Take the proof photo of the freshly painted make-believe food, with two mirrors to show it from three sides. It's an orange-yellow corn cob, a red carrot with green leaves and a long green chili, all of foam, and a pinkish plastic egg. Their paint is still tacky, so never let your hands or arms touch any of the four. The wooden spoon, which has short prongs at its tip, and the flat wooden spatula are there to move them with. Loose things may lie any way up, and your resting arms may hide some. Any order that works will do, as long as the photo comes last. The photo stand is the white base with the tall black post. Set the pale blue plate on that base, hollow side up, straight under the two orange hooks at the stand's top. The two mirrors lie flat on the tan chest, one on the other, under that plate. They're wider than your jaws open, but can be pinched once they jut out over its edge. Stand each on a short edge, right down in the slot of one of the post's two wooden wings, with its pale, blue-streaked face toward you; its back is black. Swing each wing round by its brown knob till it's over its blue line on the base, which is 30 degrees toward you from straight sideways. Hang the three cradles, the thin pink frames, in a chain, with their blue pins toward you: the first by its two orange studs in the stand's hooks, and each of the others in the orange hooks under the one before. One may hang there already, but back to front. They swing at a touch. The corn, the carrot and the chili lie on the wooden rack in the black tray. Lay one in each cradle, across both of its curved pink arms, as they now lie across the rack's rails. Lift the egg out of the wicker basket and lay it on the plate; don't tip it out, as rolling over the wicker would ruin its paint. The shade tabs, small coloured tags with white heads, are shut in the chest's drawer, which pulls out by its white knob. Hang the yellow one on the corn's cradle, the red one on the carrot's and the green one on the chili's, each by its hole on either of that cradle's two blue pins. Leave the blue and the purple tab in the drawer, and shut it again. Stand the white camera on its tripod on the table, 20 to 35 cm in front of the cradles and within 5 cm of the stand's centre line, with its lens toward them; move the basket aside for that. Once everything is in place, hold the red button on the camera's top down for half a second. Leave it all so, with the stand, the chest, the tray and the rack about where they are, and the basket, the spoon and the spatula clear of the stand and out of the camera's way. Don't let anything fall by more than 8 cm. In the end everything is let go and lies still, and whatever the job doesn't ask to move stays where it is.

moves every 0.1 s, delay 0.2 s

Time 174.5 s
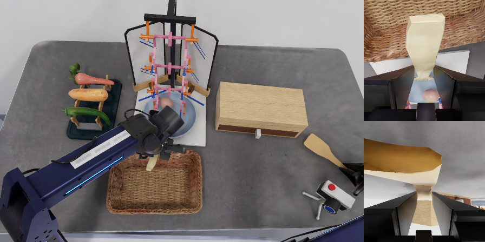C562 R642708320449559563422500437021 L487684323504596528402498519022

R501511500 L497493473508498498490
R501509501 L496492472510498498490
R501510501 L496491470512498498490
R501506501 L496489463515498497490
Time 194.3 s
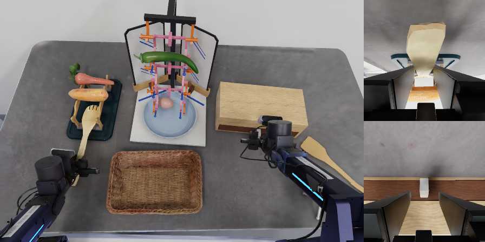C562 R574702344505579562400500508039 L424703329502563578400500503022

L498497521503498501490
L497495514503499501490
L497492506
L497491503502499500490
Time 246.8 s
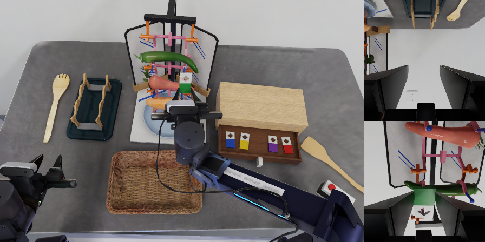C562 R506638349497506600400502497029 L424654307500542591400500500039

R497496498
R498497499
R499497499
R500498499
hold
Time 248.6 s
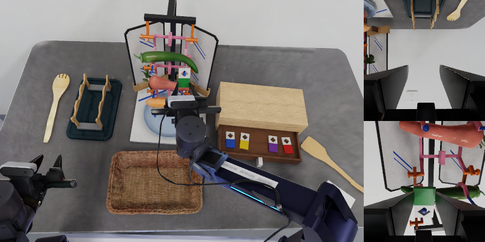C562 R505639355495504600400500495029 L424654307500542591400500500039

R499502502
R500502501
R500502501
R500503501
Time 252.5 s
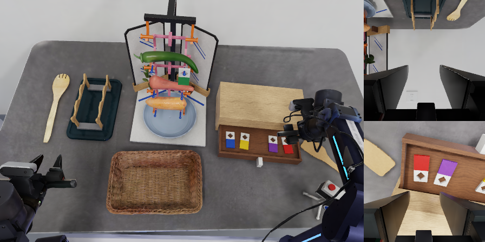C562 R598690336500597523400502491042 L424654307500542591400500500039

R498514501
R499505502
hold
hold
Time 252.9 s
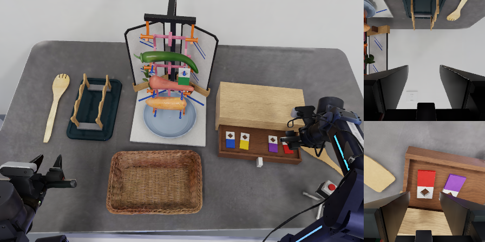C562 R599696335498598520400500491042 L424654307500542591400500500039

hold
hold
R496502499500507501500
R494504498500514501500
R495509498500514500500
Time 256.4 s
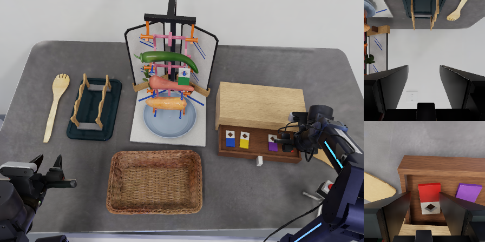C562 R601706336505597523400503507040 L424654307500542591400500500039

R489505495497498504500
R490505495497498504500
R489493495498498504500
R489482495498498504500
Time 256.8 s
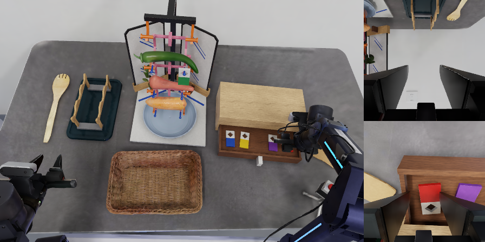C562 R601706336505597523400503507041 L424654307500542591400500500039

R491470495498499504500
R498461501
R499463501
R498468499
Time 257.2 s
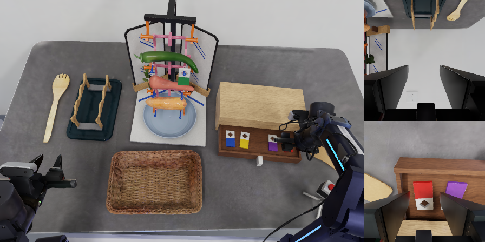C562 R598698334501598520400500506042 L424654307500542591400500500039

R498480499
R498490499
R498495500
R498495501
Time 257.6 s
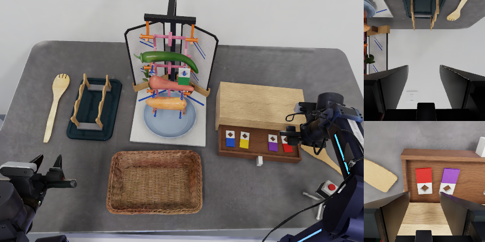C562 R598691334501598519400500506042 L424654307500542591400500500039

R498495501
R499495501
R499496501
R499498501
hold
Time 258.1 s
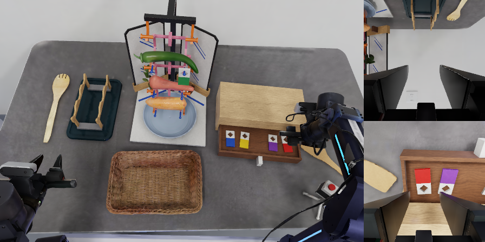C562 R598690334500598520400499506042 L424654307500542591400500500039

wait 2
R500507501
R500514501
R500519501
R500520501
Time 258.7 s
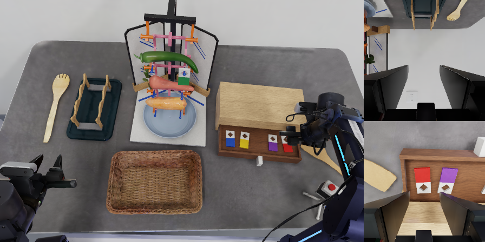C562 R598692334500598520400499506042 L424654307500542591400500500039

R500520501
R500520502
R500520502
R500520502
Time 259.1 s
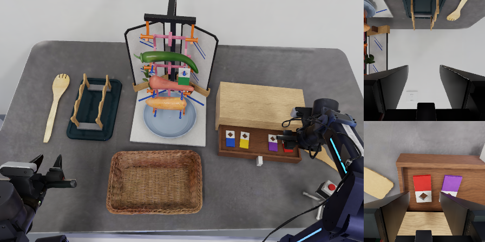C562 R598699334500598520400499506042 L424654307500542591400500500039

R500521501
R500521501
R500513501
R500506501
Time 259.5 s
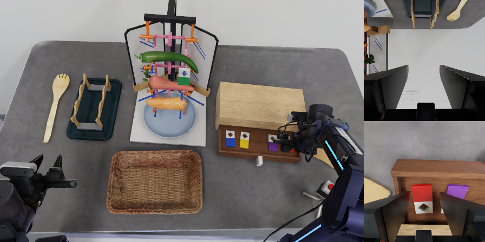C562 R598706334500598520400499506042 L424654307500542591400500500039

R500503501
R499503500
R499503500500500500460
R499503499499500500460
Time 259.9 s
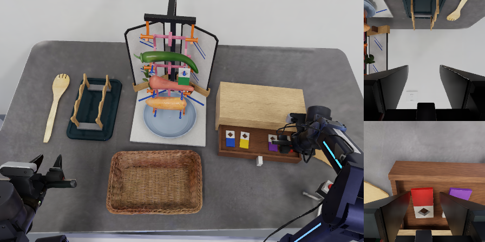C562 R598706334500598521400499506042 L424654307500542591400500500039

R500502499499500500472
R500502499499500500472
R500502499499500500472
hold
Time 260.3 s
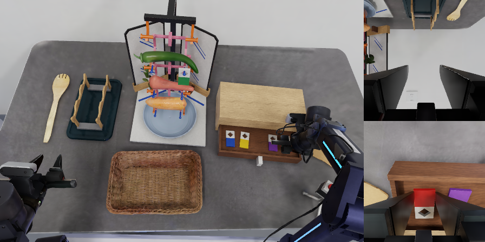C562 R598707334500598521400499505029 L424654307500542591400500500039

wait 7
R500490499
R500478499
R495466497502497495490
R491459495505493491490
R476459491512485480490
R464462487518479472490
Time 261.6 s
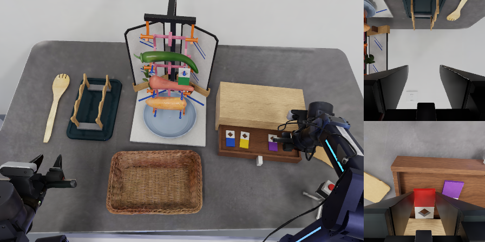C562 R595697334503597523400503502029 L424654307500542591400500500039

R452463492526478472490
R450464498532482476490
R446468505534488488490
R444470509535492498490
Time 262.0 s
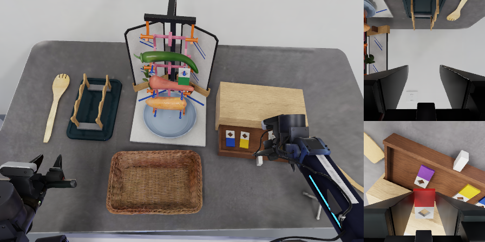C562 R576685329522582552410538478029 L424654307500542591400500500039

R441472513532495508490
R440473514529496513490
R438473515526498518490
R438474514524498521490
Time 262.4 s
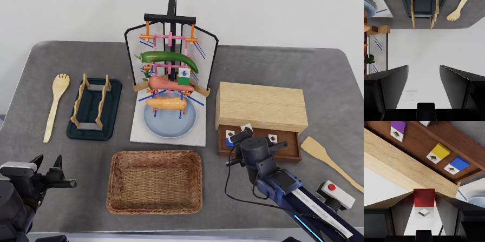C562 R553678332511558581411542482029 L424654307500542591400500500039

R438473512522499522490
R438473511521499522490
R439472508522501522490
R441471506523503523490
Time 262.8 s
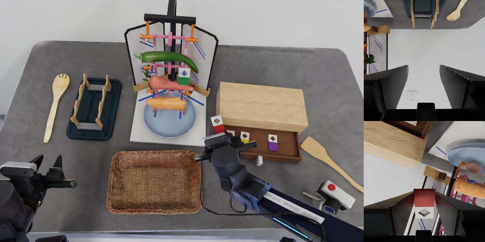C562 R531674335497540592405528484029 L424654307500542591400500500039

R450474505521506521490
R460476506519507518490
R479484516513506512490
R494491525508505507490
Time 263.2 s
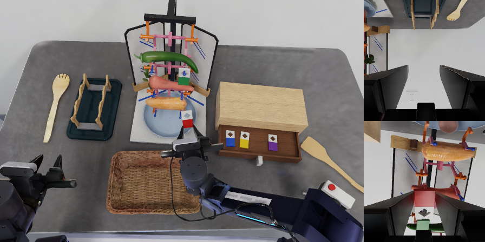C562 R507668337491515598401508490029 L424654307500542591400500500039

R502495528504503503490
R502497525
R501497515
R501497506
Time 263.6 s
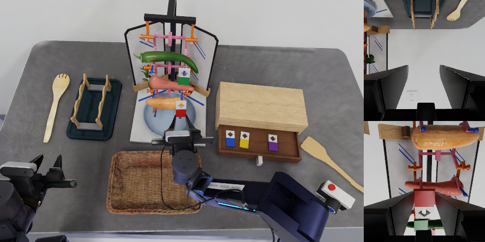C562 R504667346495506600400501495029 L424654307500542591400500500039

R500496501
R500496501
R500496501
R500497501
R500498500
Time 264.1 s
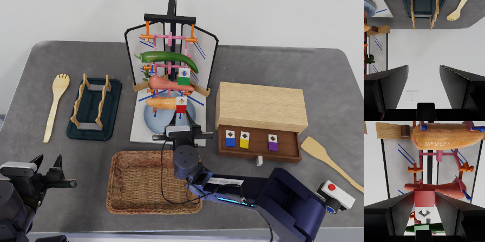C562 R504667348495505600400501495029 L424654307500542591400500500039

hold
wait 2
R501504502500501500490
R501508503500502500490
R501509506499503500490
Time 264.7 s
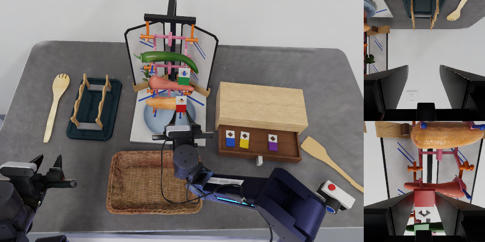C562 R504666349495505600400501495029 L424654307500542591400500500039

R502507508
R503505510
R503506511
R501505511
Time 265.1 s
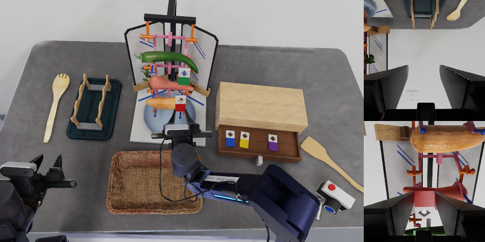C562 R504668351497505600400501497029 L424654307500542591400500500039

R500504510
R500504506
R500503503
R500503501
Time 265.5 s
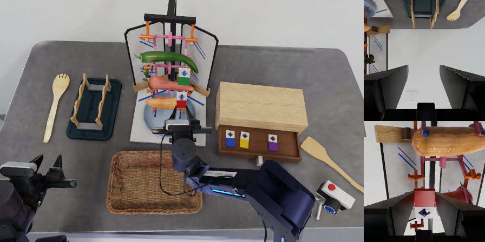C562 R505669355498505600400501498029 L424654307500542591400500500039

R500503500
R500503500
R501503500
R500503500
R500502500
hold
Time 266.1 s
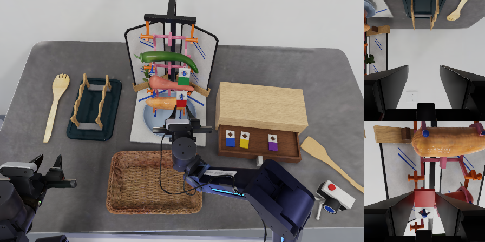C562 R505669355498505600400501498029 L424654307500542591400500500039

hold
hold
R500500500500500500514
R500500500500500500514
R500500500500500500511
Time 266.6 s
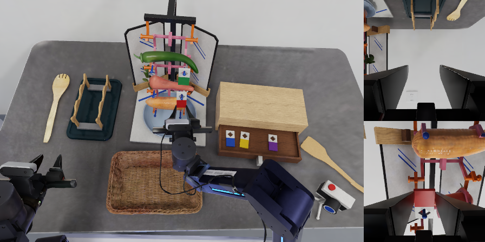C562 R505670355498506600400501498029 L424654307500542591400500500039

hold
hold
hold
hold
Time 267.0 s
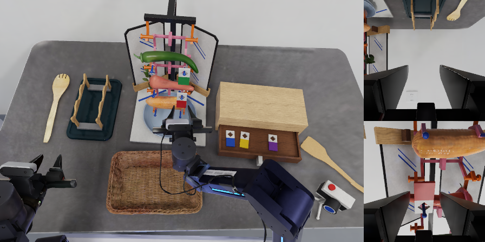C562 R505670355498506600400501498041 L424654307500542591400500500039

R501500492
R501499484
R500496476
R501494474
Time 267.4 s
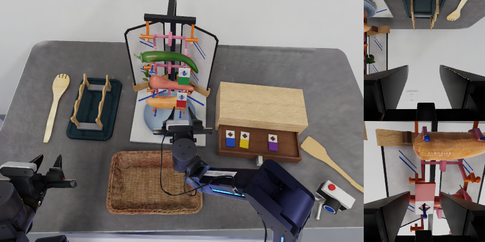C562 R505671353497507600400502497041 L424654307500542591400500500039

R513499474496504497500
R524503475490507492500
R540513493476510485500
R551522510463511481500
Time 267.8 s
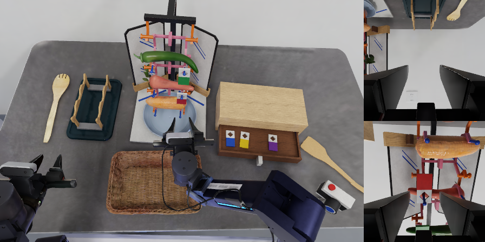C562 R507670344499510600400504498041 L424654307500542591400500500039

R556528512453509486500
R554531502449507493500
R555530490448509503500
R557528485450512509500
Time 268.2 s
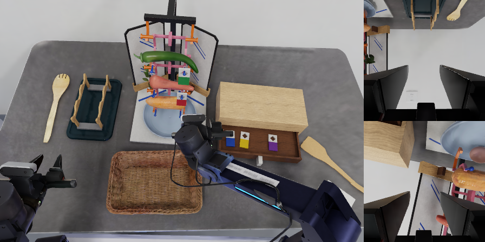C562 R527677348516558580403522503041 L424654307500542591400500500039

R560527479454515515500
R561524476458516518500
R550522479468514517500
R537522483477511514500
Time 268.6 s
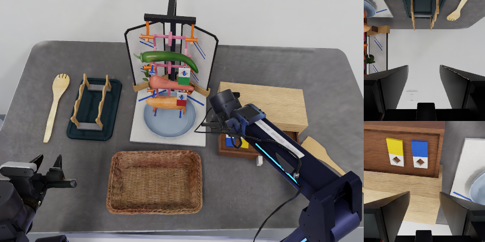C562 R550686343512594531401508514041 L424654307500542591400500500039

R517523489488505509500
R506522496495501504500
R499513500
R499504502
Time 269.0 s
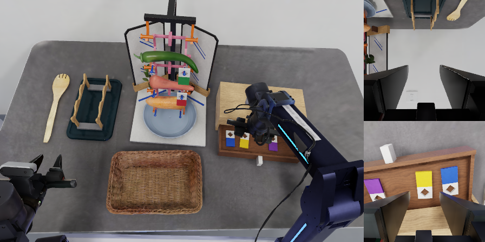C562 R560694338502599510403499525041 L424654307500542591400500500039

hold
hold
hold
R500507501
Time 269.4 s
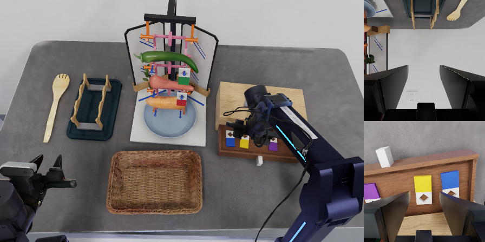C562 R560696338501600509403499524041 L424654307500542591400500500039

R500514501
R500520500
R500521500
R500521501
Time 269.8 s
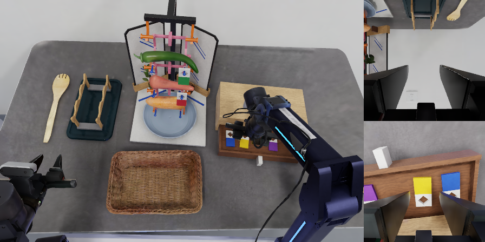C562 R560700338501600510403499524041 L424654307500542591400500500039

R500520501
R500512501
R500505501
hold
